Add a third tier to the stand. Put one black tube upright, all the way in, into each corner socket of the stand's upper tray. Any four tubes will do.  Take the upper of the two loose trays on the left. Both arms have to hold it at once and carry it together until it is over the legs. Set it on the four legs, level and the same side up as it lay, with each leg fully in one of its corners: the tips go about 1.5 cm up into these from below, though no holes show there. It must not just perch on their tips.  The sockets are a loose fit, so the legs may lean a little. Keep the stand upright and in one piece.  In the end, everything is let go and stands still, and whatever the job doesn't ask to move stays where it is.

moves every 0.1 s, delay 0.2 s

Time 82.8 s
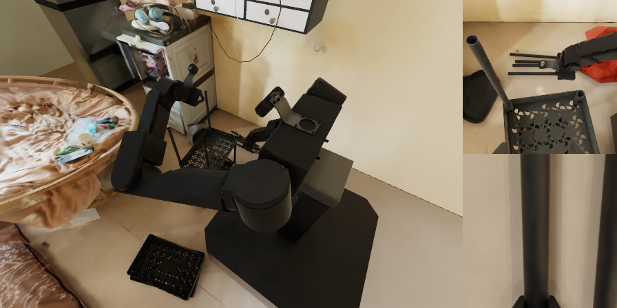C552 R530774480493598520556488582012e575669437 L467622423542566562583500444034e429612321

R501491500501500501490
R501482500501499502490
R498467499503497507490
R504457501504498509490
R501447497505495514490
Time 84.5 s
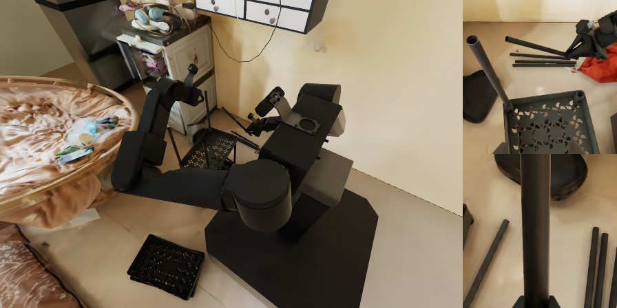C552 R523713469426560531535495594012e625654430 L467622423542566562583500444034e429612321

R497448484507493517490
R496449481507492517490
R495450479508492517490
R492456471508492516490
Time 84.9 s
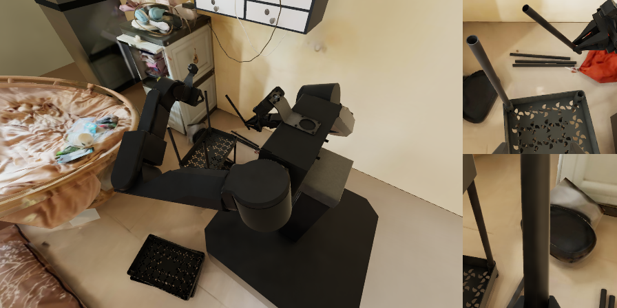C552 R520693464411536527527495596012e632650427 L467622423542566562583500444034e429612321

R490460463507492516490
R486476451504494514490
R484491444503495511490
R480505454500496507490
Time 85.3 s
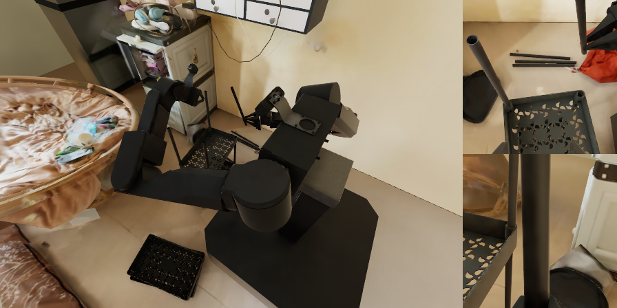C552 R516677454403512521519488597012e634650423 L467622423542566562583500444034e429612321

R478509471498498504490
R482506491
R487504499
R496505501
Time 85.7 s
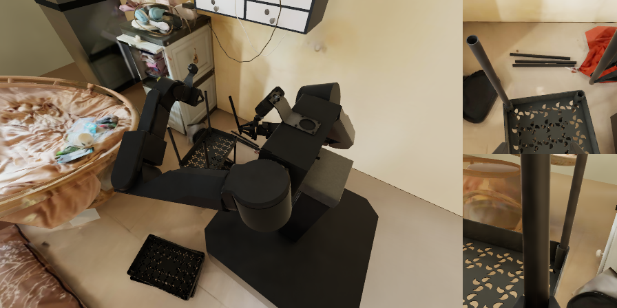C552 R508679438401504516516489598012e630659416 L467622423542566562583500444034e429612321

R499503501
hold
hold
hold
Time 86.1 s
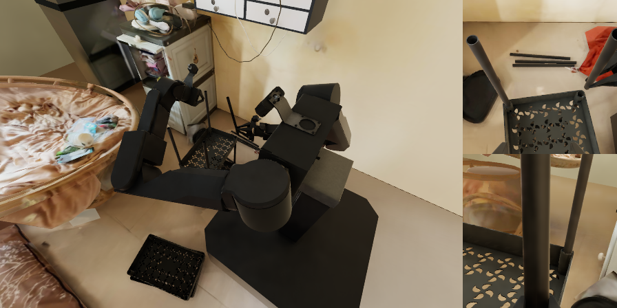C552 R506680438401503516516489598012e628662415 L467622423542566562583500444034e429612321

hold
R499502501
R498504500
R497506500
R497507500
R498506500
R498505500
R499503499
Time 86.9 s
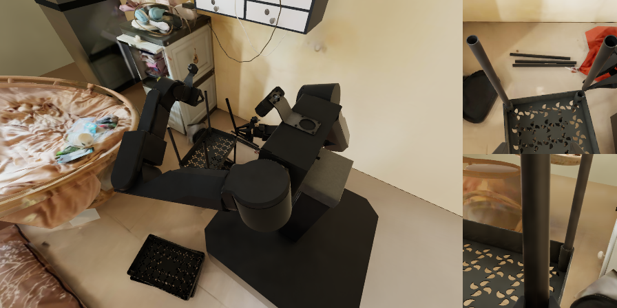C552 R505682438401503517516489598012e627663415 L467622423542566562583500444034e429612321

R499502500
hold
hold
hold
